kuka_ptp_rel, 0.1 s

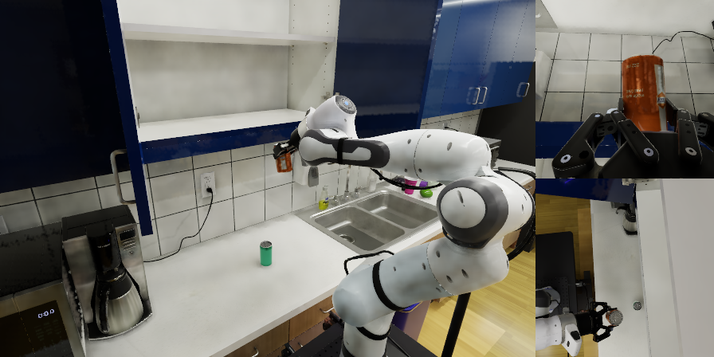R joints 8 -47 -18 -143 -10 150 -7, 485 -95 558, 79 0 -61, 0 100 -1, 58. Camera -335 572 866, 75 -55 -36, -59 -81 0

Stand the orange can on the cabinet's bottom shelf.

PTP_REL {A1 1.02, A2 1.61, A3 -0.83, A4 4.21, A5 0.46, A6 -0.73, A7 -0.74}
GRIP(18.3)
